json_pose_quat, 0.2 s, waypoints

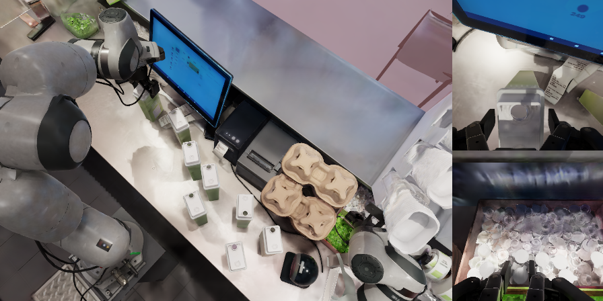R 601 -258 65, 61 1 -79, 1 -100 -1, 27. L 420 603 166, 0 0 -100, 20 -98 -1, 71. Camera 155 -29 1106, 28 26 -92, 67 -74 0
{"right": {"position": [0.601, -0.258, 0.065], "rotation": [0.004, -0.946, -0.002, -0.324], "gripper": 0.027}, "left": {"position": [0.420, 0.603, 0.166], "rotation": [0.003, -0.995, -0.099, 0.002], "gripper": 0.071}}

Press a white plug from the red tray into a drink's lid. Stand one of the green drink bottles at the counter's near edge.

{"right": {"position": [0.599, -0.259, 0.067], "rotation": [0.002, -0.946, -0.002, -0.325]}, "left": {"rotation": [0.001, -0.995, -0.098, -0.002]}}
